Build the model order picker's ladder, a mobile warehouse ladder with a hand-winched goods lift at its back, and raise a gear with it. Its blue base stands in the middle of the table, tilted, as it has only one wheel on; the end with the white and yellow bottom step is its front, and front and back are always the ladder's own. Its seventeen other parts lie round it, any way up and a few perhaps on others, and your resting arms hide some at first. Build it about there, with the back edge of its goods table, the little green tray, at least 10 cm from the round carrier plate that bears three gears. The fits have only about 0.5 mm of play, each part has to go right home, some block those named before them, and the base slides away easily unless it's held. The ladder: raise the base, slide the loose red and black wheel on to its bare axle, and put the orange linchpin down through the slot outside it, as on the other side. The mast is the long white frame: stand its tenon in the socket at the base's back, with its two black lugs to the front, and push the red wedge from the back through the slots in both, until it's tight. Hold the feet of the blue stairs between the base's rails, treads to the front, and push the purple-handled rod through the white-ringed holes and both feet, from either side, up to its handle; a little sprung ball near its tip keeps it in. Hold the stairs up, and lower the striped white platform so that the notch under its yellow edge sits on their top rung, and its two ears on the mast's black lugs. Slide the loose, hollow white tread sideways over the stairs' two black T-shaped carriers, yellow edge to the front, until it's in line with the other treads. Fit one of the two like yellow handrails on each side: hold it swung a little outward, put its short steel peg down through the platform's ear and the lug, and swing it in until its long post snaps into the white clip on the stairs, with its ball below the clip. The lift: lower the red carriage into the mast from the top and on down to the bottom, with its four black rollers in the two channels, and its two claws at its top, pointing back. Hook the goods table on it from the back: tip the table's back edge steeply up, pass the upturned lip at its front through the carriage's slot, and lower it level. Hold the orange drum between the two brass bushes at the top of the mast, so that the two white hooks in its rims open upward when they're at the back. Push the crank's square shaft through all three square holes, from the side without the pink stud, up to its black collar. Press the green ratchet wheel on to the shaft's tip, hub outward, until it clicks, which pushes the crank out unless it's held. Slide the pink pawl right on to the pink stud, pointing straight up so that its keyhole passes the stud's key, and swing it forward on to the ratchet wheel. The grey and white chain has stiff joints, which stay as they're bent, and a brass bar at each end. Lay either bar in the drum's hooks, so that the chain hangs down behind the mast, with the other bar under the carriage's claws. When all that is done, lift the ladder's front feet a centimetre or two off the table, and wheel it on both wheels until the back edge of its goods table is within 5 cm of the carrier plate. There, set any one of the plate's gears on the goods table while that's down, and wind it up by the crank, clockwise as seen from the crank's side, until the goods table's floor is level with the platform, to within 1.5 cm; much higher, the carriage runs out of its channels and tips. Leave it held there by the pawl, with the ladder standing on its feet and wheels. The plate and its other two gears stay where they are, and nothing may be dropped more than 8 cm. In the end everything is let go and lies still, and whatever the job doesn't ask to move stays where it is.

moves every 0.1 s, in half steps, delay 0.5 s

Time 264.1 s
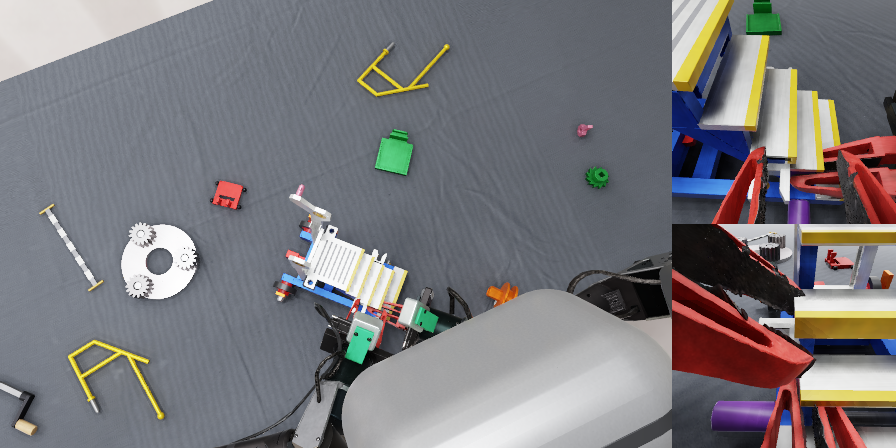C576 R513721272410526536537499593008 L512710270533549581593498463035

hold
R500500500500500500514 L495500487
R500500500500500500507 L491500476
L487500470
R500496509 L486504469
R498496508 L480504471494496499500
R499496506 L476504476491494500500
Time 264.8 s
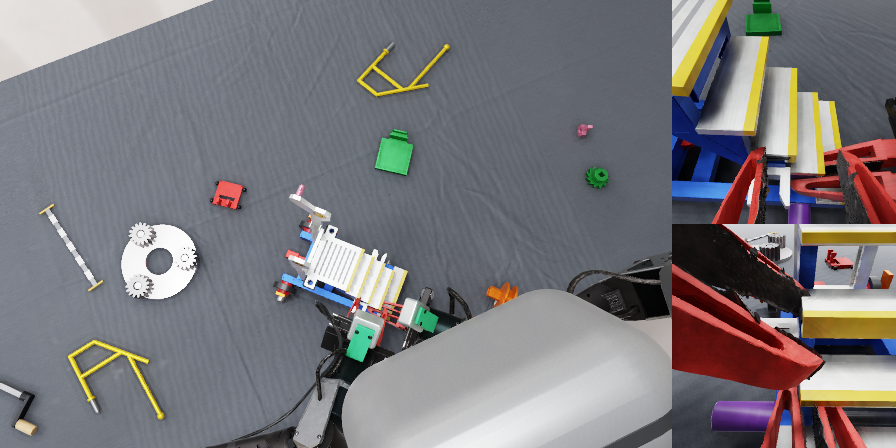C576 R513721272410526535537499593010 L512710270533549581593498463035

R500496504 L472500479491496500500
L472500480491496500500
L469500481491494500500
L477498487494496499500
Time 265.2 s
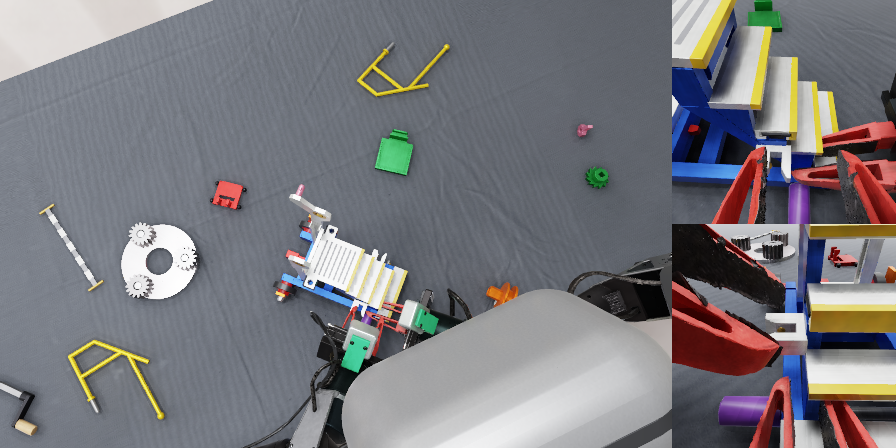C576 R513721271410527535536500593015 L510709266532550581593498464035

R504496500 L477498492494496499500
R508496497 L471498491491494500500
R513496495 L467496491491494500500
R515498496 L466496493491494500500
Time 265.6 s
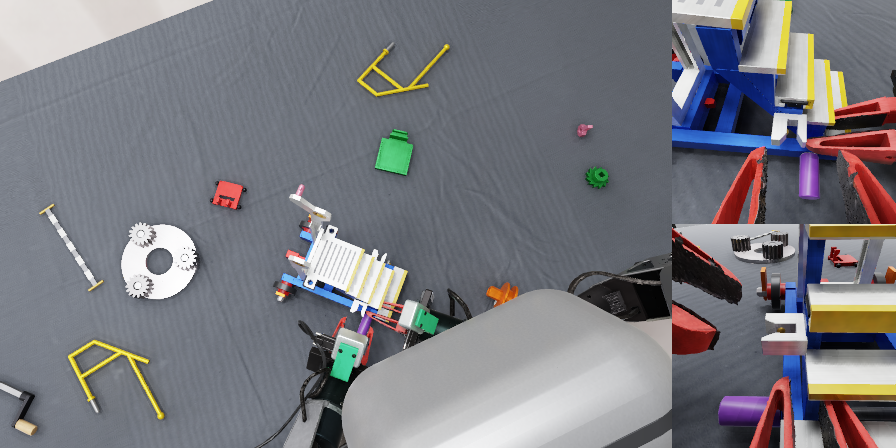C576 R513721271410527535536500593015 L505710262530555578594495467035

R516500494 L466496493491494500500
R517500492 L466496493491494500500
R514502493 L474496495495496502500
R512502497 L473496496495494502500
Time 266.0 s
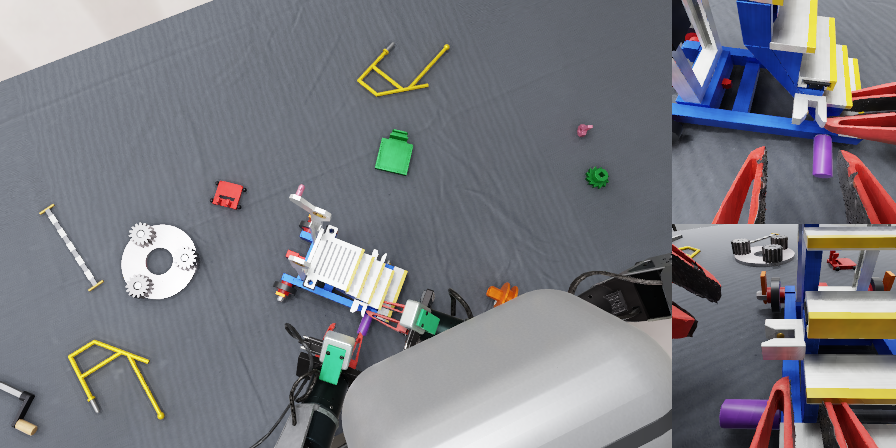C576 R513720271410526535536500593015 L501710260528559575595492471035

R513500500 L472496494492494498500
R516498499 L467496496489494499500
R517498497497502497500 L462494496491494500500
R517498497 L464494497493492501500
